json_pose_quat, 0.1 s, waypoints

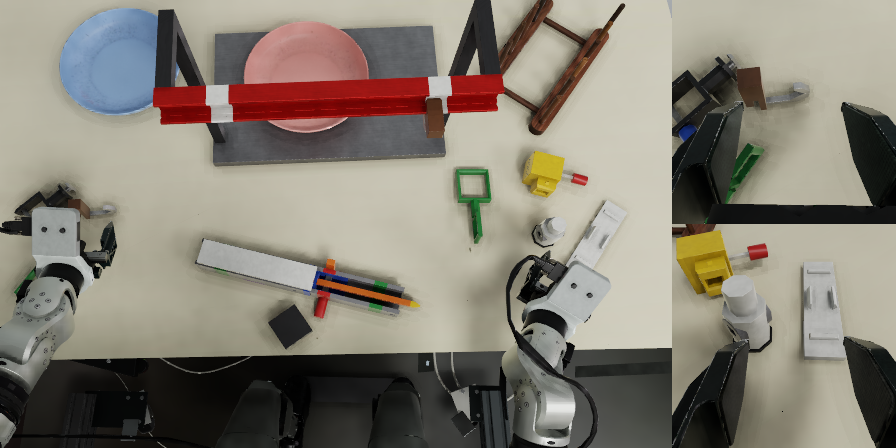R 309 -327 57, 78 -46 -42, -52 -86 -2, 53. L 346 320 71, 80 7 -59, 0 -99 -11, 56. Camera 136 -21 830, 28 1 -96, 2 -100 0
{"right": {"position": [0.309, -0.327, 0.057], "rotation": [0.136, 0.811, -0.231, 0.520], "gripper": 0.053}, "left": {"position": [0.346, 0.320, 0.071], "rotation": [0.049, -0.892, 0.023, -0.450], "gripper": 0.056}}

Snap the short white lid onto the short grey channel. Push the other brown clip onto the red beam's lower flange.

{"right": {"position": [0.299, -0.348, 0.039], "rotation": [0.151, 0.828, -0.254, 0.476], "gripper": 0.054}, "left": {"position": [0.340, 0.346, 0.071], "rotation": [0.075, -0.889, -0.042, -0.449], "gripper": 0.057}}
